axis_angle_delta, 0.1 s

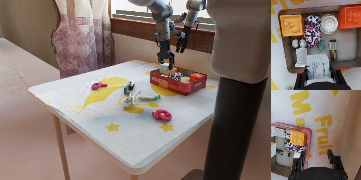R 468 -310 142, 10 26 -96, 20 -95 -23, 56. L 393 -113 105, -1 -20 -98, -100 -1 2, 47. Camera -225 623 384, 70 -60 -40, -65 -76 0

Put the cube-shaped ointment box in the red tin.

right position: 0.0 0.0 0.0; gripper: 5.6
left position: 0.0 0.2 -1.9; rotation: 0.49 -0.07 -0.87 1.5; gripper: 3.6
